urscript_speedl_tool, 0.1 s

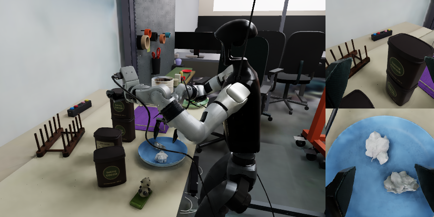R 5 442 764, -30 67 -68, -91 2 41, 72. L -157 248 770, -57 19 80, 81 -2 58, 85. Camera 506, 0 38 92, 100 0 0

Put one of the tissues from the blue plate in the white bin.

speedl(in_tool([-0.001, -0.020, 0.025, 0.07, 0.01, 0.01]), a=5) # right
rq_move(41) # right
speedl(in_tool([0.000, 0.000, 0.000, 0.00, 0.00, 0.00]), a=5) # left
rq_move(2) # left
